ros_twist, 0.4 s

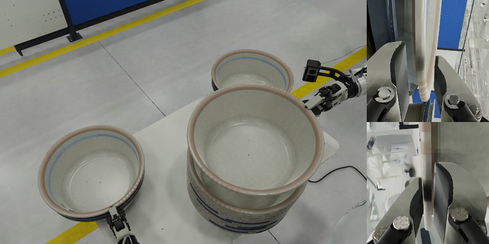R 397 -166 425, 14 98 -13, -1 -13 -99, 8. L 552 418 162, 99 -7 -14, 14 -1 99, 20. Camera 145 430 1043, 51 -35 -78, -56 -83 0

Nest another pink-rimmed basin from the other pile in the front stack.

right_twist: {linear: {x: -0.008, y: 0.001, z: -0.171}, angular: {x: -0.01, y: -0.01, z: 0.00}}
right_gripper: {position: 0.000}
left_twist: {linear: {x: 0.023, y: -0.002, z: 0.010}, angular: {x: 0.00, y: 0.00, z: 0.00}}
left_gripper: {position: 0.020}
